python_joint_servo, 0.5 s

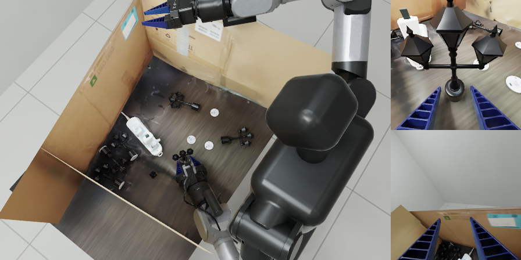R joints -121 -78 105 -99 32 2 82, 599 -83 526, 78 61 -14, 52 -75 -40, 55. L joints 14 32 -31 -106 -8 6 66, 329 118 24, 79 -46 -42, -50 -87 1, 53. Camera 130 318 1344, 17 -24 -96, -81 -59 0
right.servo_j([-2.110, -1.359, 1.837, -1.722, 0.551, 0.026, 1.435])
right.gripper.move(0.055)
left.servo_j([0.249, 0.564, -0.533, -1.853, -0.147, 0.105, 1.144])
left.gripper.move(0.053)

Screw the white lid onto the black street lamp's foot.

right.gripper.move(0.053)
left.servo_j([0.242, 0.554, -0.533, -1.827, -0.150, 0.091, 1.145])
